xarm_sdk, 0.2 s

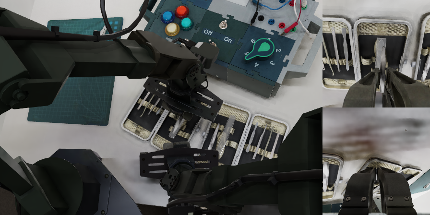R 113 107 16, 44 25 -86, -10 97 23, 0. L 181 86 48, -13 11 -98, -44 -89 -4, 7. Camera -4 -1 712, 28 19 -94, 5 -98 -18
right.set_servo_cartesian([113.0, 106.5, 16.2, 164.8, 26.8, 179.1])
right.set_gripper_position(0)
left.set_servo_cartesian([181.4, 86.3, 48.3, -177.5, 9.7, -26.0])
left.set_gripper_position(78)

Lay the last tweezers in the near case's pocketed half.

right.set_servo_cartesian([110.9, 100.7, 8.3, 166.2, 26.4, 180.1])
left.set_servo_cartesian([181.5, 73.1, 40.3, -177.1, 10.0, -27.0])
left.set_gripper_position(32)
